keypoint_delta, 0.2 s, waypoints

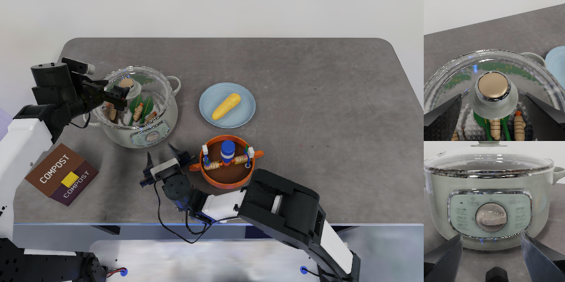R -154 651 320, -48 13 87, 88 3 48, 56. L -257 521 446, 32 53 79, 93 -1 -37, 63. Camera 739, 0 88 47, 100 0 0

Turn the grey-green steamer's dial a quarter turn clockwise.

R503497491506498505498498499 L500500500504500499496500502
